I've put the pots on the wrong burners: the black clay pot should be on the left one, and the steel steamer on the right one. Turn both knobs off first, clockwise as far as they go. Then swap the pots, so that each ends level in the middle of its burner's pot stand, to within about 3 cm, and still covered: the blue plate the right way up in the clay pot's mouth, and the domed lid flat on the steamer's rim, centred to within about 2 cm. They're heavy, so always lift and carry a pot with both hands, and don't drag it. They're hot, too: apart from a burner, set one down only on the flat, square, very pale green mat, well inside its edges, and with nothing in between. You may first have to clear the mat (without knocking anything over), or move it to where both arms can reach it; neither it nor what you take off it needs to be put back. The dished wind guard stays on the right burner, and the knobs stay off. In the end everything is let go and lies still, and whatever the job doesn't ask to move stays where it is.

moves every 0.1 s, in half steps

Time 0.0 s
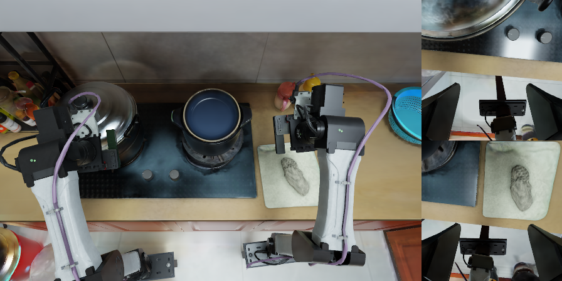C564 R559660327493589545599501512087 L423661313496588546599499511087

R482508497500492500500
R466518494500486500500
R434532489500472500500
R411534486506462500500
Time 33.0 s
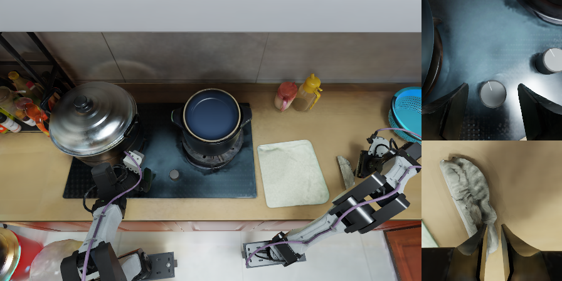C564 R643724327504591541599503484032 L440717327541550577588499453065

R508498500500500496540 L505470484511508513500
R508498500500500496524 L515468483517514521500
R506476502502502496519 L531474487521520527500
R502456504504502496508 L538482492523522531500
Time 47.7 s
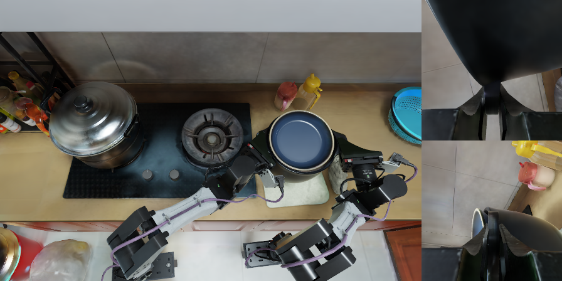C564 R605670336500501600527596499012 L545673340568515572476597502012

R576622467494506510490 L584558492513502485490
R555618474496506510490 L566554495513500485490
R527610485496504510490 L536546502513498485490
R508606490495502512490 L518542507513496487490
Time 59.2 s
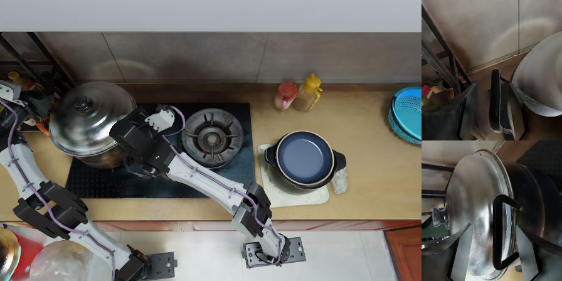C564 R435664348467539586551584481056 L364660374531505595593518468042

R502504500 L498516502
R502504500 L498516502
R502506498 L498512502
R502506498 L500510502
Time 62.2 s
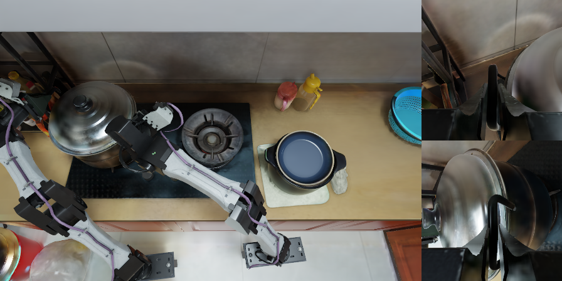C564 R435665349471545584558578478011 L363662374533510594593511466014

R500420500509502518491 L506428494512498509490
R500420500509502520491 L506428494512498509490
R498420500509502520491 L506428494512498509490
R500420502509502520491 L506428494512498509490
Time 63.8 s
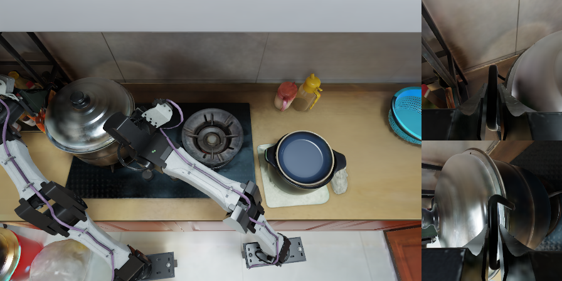C564 R435661349470544585557579479010 L363656375531507595594512469014

R500460502505502514491 L504484496506502508490
R500464502505502512491 L506496496
R500470500506502510491 L506504498
R500472500506500508491 L504512498
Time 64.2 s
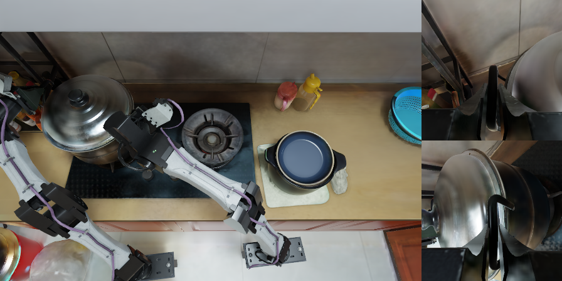C564 R435660349469543585555581479010 L364652374530506595594515470014

R500476502506502508491 L504516500
R498478502506502508491 L504520500
R498480502504502506491 L502522500
R498482504504502506491 L500522502
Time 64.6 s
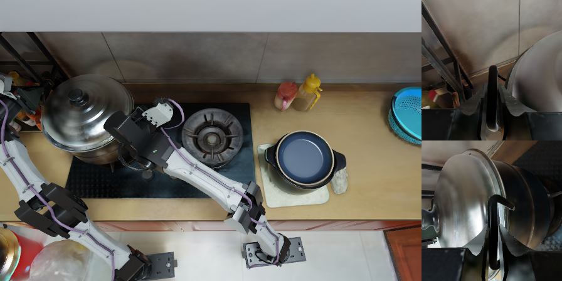C564 R436659349469543585555581479010 L364652374531505595594516469014

R498480504506502508491 L500520502
R496480504506500508491 L500514502
R496480504506500508491 L498514502
R494484506506500508491 L498514502
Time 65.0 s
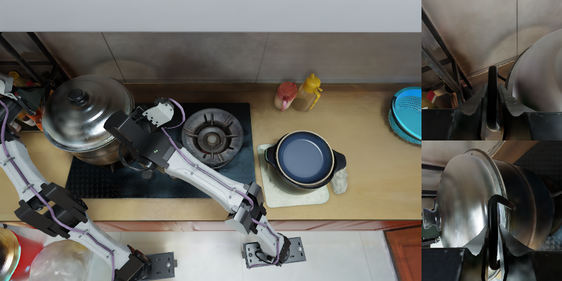C564 R436658348469543585555581479011 L365652374532505595593517467013

R492490508504502506491 L496514502
R490494508504500506491 L494514502496498496490
R490494508504500506491 L494514502496498496490
R490494508504500506491 L494512502496498496490
R500486508504500506491 L504504502496498496490
R508476508504500506491 L514494501
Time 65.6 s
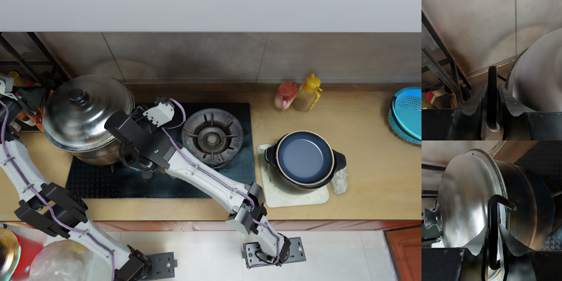C564 R436657348469543585554581479011 L365652374533506594593517467013

R532468505504500506491 L538486502
R554460502506500506491 L562478499
R588454504506500506491 L592470496
R608444509508500508491 L610454497502494500490
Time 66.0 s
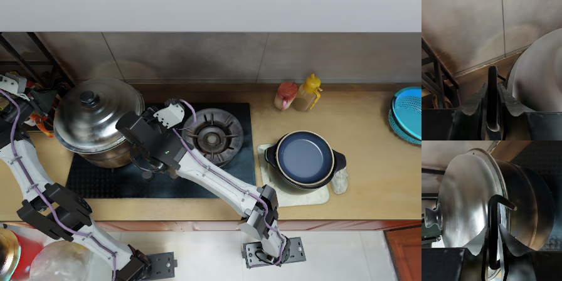C564 R447657347471546584556579476011 L376655374535509593592512464013

R620440511512498511491 L620444495506490504490
R624440514513496513491 L624440496510490506490
R621446517515496513491 L624446496510490506490
R617452521517494513491 L620454499512488505490
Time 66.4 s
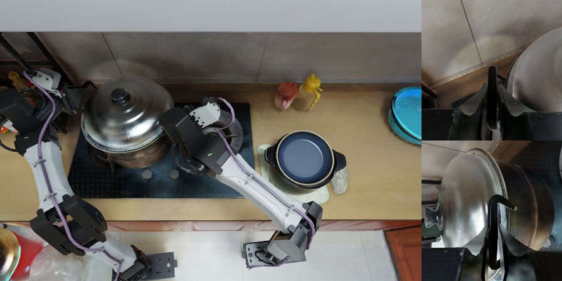C564 R472653345472547584555580474011 L401651373537511592592512462013

R613458525517494513491 L616460501512488505490
R611460527518494511491 L614464505512486503490
R609460531518494511491 L612462507514486503490
R609460533518492511491 L612458509516486503490
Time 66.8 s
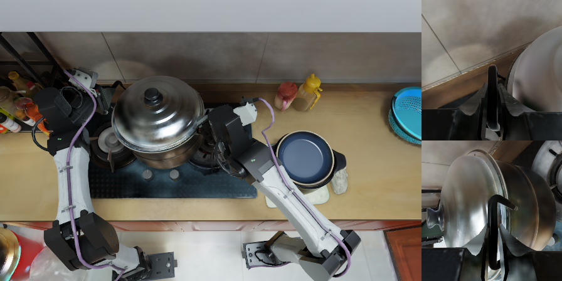C564 R496651345473546584553580473011 L425650372537512592591512461013

R611468535518490509490 L612456511518486503490
R608476537516488509490 L611456515520484503490
R606484539514486507490 L607456519522484501490
R604488541512484505490 L605454521522484501490
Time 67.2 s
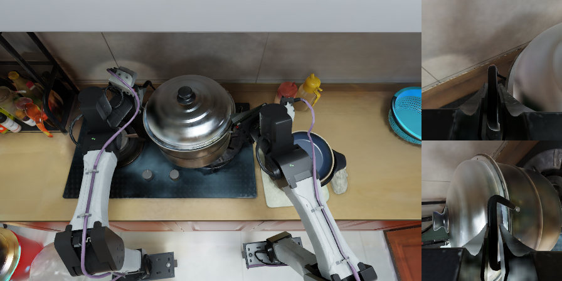C564 R521650346475544586550582473012 L450651373538513592591514461013

R592494540512480503490 L593452522522484499490
R582500538510478502490 L585450522522484499490
R557516535508478502490 L559462521522484497490
R539528534506478502490 L541474522522486497490
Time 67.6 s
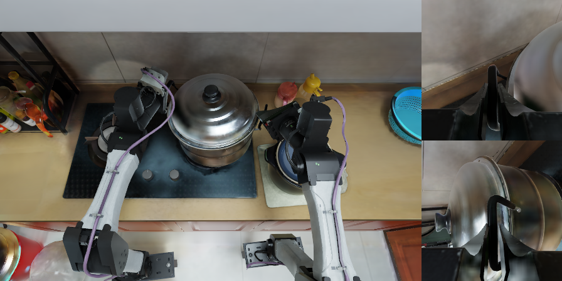C564 R538649348475542587549583474012 L467651374536513592591516462013

R509538532504478502490 L513486523522488495490
R492544534504480502490 L497492524520488495490
R484534533504480502490 L489480524522488495490
R485518531506482502490 L487464523524490495490
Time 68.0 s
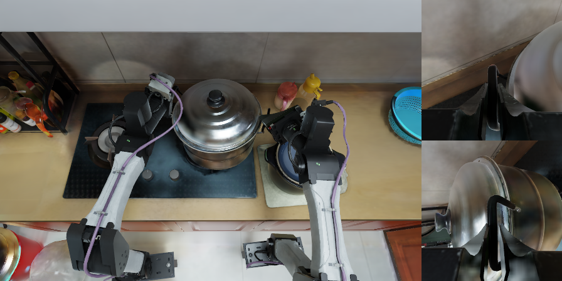C564 R540655348474544586549583472012 L469657373535516593592516463013

R485506529508482502490 L489450526526490493490
R485500529510482502490 L489444526526490493490
R485504529508482502490 L489448524526492493490
R485506527506482502490 L489452524524492495490
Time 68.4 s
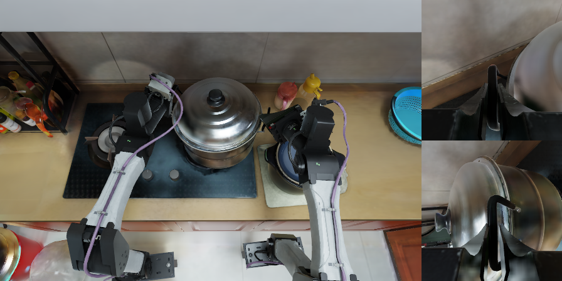C564 R540654349474542587550583475012 L469656374534513593592516464013

R485508525504482502490 L489454522522492495490
R483510523504484502490 L489458522520492495490
R483510519502486502490 L489462520518494495490
R485508511500488502490 L493462516518496495490
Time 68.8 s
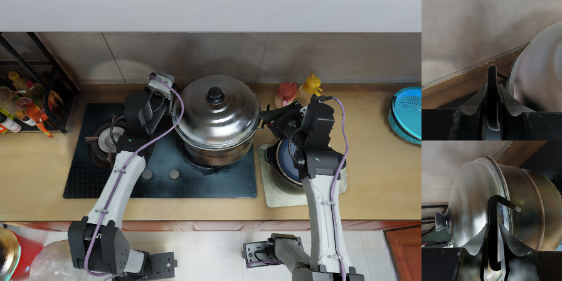C564 R540655352471541586550584477012 L468656375532513594593517466013

R486504503502490502490 L495458512518498495490
R486498499502492502490 L498452510518498495490
R488496497502494502490 L498450508520498495490
R490496498 L500452508520500495490
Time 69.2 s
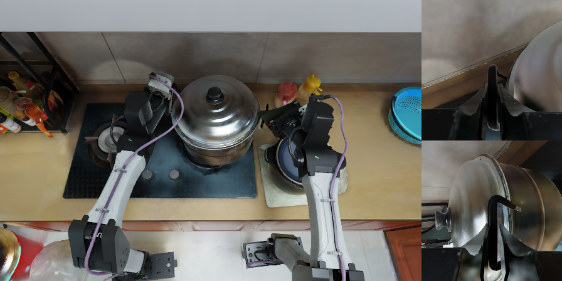C564 R540655352469541586550584478012 L467657375531513594593517467013

R492496498 L502452508520500495490
R494498498 L502452508520500495490
R496498498 L502454508518500497490
L504454506518500497490
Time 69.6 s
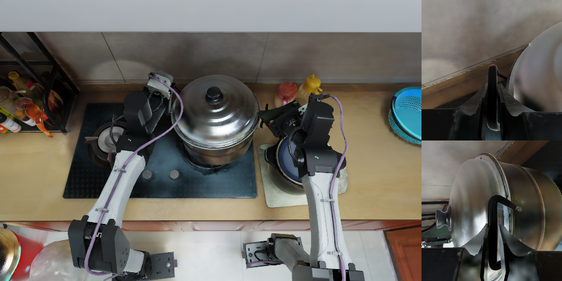C564 R539655352468540586550584480012 L467656376531512594593516468013

L504454506518500497490
L504454506518500497490
R492508502 L498464508518500497490
R486516507 L492472510518500497490
R486522509 L492478508518502497490
R488526509 L494486508518502497490
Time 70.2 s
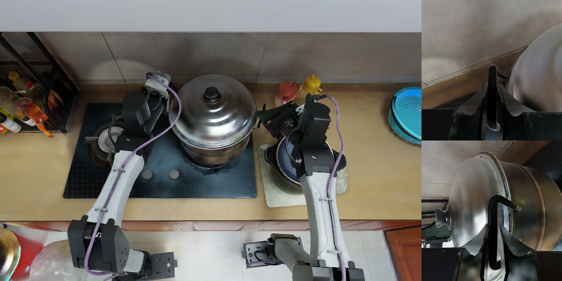C564 R537656353466539586550585481012 L465657376529512595594516469013

R496528508 L502498504516504499490
R502528506 L508508500512506499490
R504534502494506498490 L510518498506506498490
R504536498492506498490 L510526496502506500490
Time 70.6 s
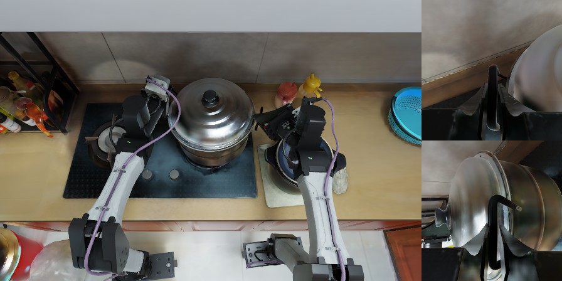C564 R536660353465540585550585481012 L464660376528512595594516470013

R504528498492506498490 L512516499502506500490
R506526496492506498490 L512516497502506500490
R506526494490506498490 L512518497500506500490
R506526494490506498490 L512518497500506500490
R506526492490506498490 L512518499500508500490
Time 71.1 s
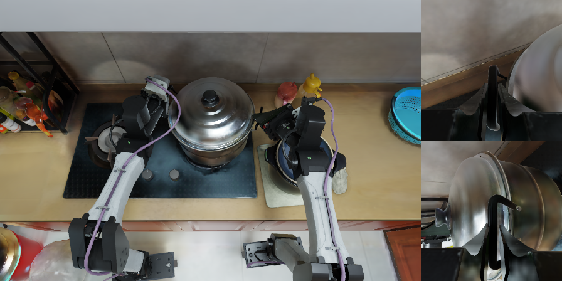C564 R536660353465539585550585482012 L464660376528512595594516470013

R506526490490506498490 L512518501500508500490
R504526490490506498490 L512516501500506500490
R504524490490506498490 L510516500500506500490
R504524492490506498490 L510516500500506500490
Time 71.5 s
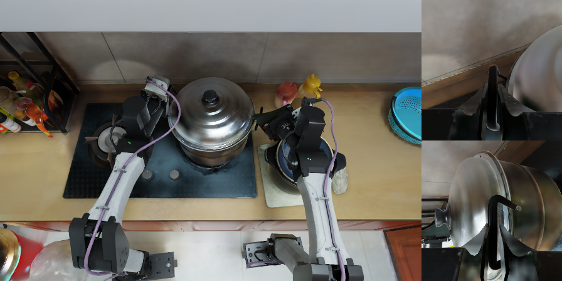C564 R536661353465539585549585482012 L464660376528511595594516470013

R504524492490506498490 L510518500498506500490
R504524492490504498490 L510518500498506500490
R504524492490504498490 L510516500498506500490
R504524494490504498490 L510516500498506500490
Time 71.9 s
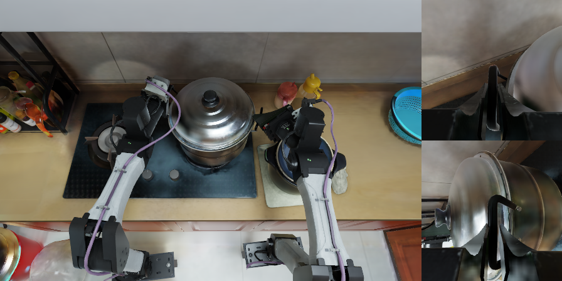C564 R536661352466539586549585482012 L464660376529510595594517470013

R504522494490504498490 L508516500
R504522494490504498490 L508516500
R504522496490502498490 L506516500
R504520496490502500490 L506514500
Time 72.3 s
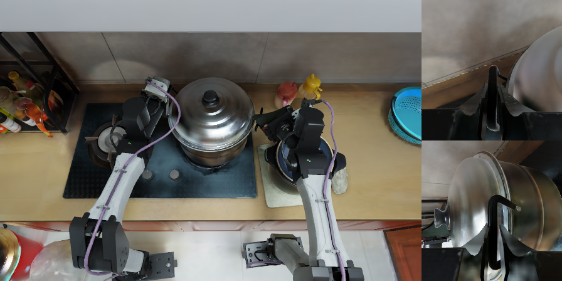C564 R536661352466539586550585481012 L464660376529509595594517470013

R504520496490502500490 L506516500
R504520496490502500490 L506514500
R504512498496502500520 L498508498498502500523
R502506500500502500520 L488502495502502500523
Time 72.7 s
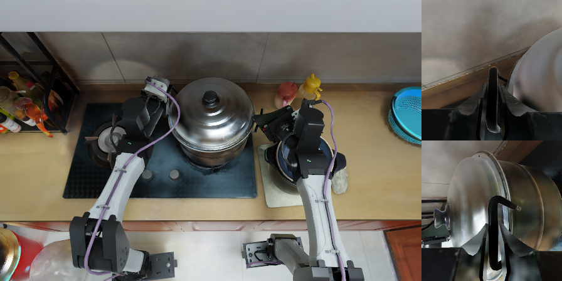C564 R536661352466539586549585480022 L464657377530504595594517470024

R502506500500500498517 L488504495502500500519
R502510500 L488536491488500503500
R508512490 L493546478476500505500
R513508479 L493544468472500507500
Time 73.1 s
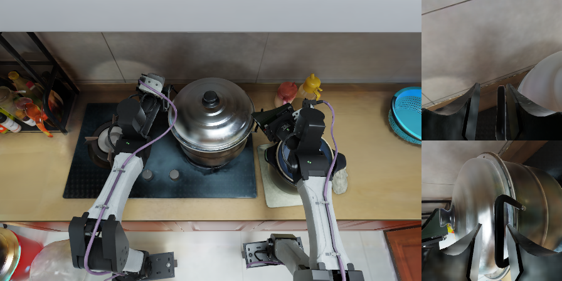C564 R536659351466537587548586482031 L463650378530493595594519471034

R520500459496500496500 L490532458470500507500
R527496441494498496500 L486518449468500507500
R535492424494498496500 L487504433468500505500
R538492414494498496500 L487494423466498502500
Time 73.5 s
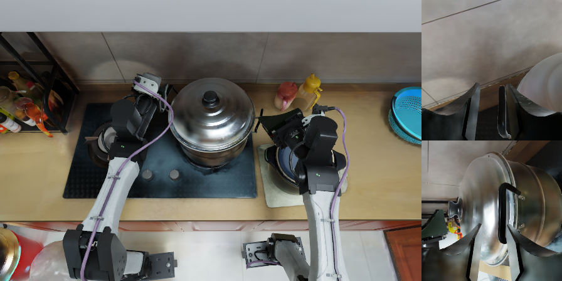C564 R541653343469534589547587483031 L462644373530492595594519471034

R561522425490504496500 L509508394462498490500
R583552440486508495500 L528526371459498480500
R600580458484516497540 L547560354453496470540
R602594469482516497540 L559600352445494466540
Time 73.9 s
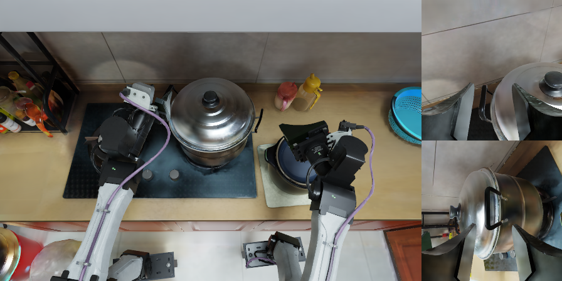C564 R556653335481532593545587479058 L469631353533486593594507468062

R597586470484518497540 L556628362440490461535
R597568470490522494517 L548638368440486461512
R597556470492526492510 L548640372442484459507
R601550471495528488500 L546638374446484460500
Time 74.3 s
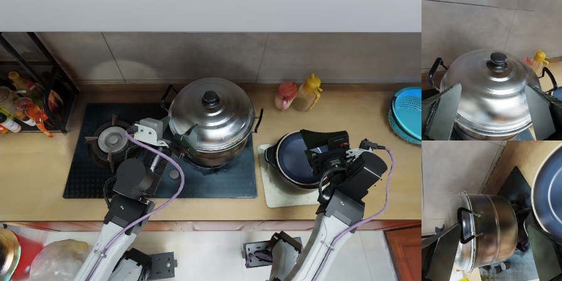C564 R574660330499535594540586469086 L483636330535486593590477463084

R607544473495530486500 L549640386452482460500
R609542471495530486500 L549646400456482460500
R610546469497530486500 L557648428462478458500
R612552465497528486500 L560644451468476457500
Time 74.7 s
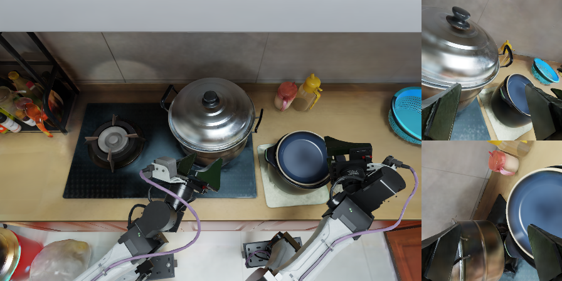C564 R592663325521533592536585461086 L499649312536488592576446463084

R606568461501520488500 L567638475472472457500
R600574458505512488500 L573634489474470457500
R580586458513498489500 L578630502474468457500
R562588459519486487500 L582630506474470459500
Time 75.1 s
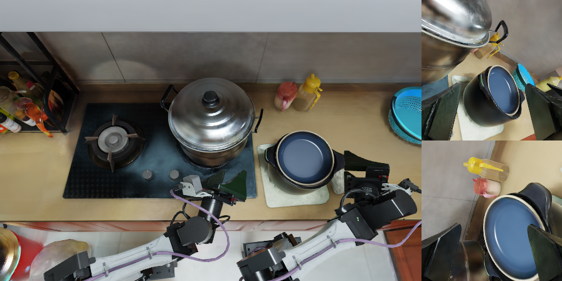C564 R608673317533529590532586461086 L518667309528490596560424475084

R538588462525472487500 L580618512476470457500
R522582463529462485500 L585612516476470457500
R509578474531454483500 L595598530478472459500
R503576484535452484500 L598598538480474461500
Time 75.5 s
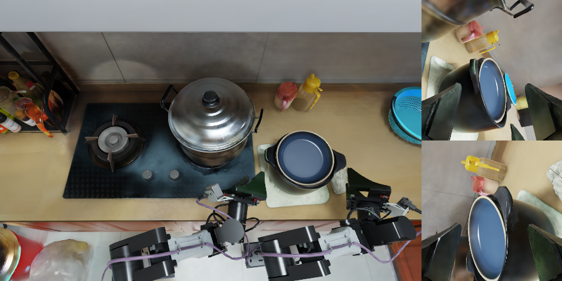C564 R615688311524516596535591477086 L536681312515492599535407487084

R497560512531458483500 L582596554481478475500
R493542530525466485500 L569596563482482491500
R492510534517476481500 L543582560484486507500
R490500534511484482500 L523574559485488519500
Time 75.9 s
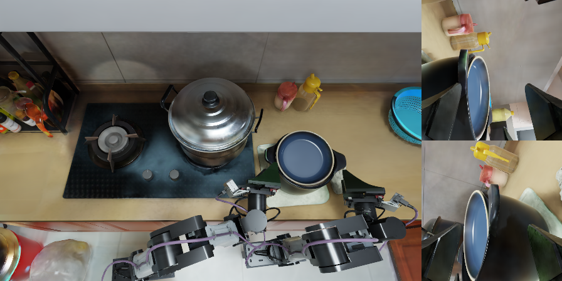C564 R615694316509503600540591494086 L548685320508492599511401491084

R495502518504492490500 L506574536485492531500
R500510508 L503580518484494541500
R504518500 L504584506484498545500
R506522498 L506584504484498547500
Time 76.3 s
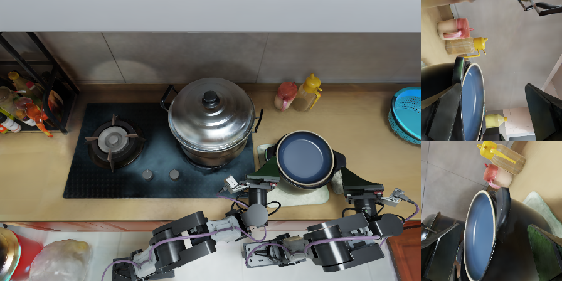C564 R614692317506500600545589497086 L548684324505491599507401491084

R504522500498500506500 L506584504484498547500
R504524500498500506500 L506584504484498547500
R504520498 L504580504484498545500
R502514498 L502570502484498541500
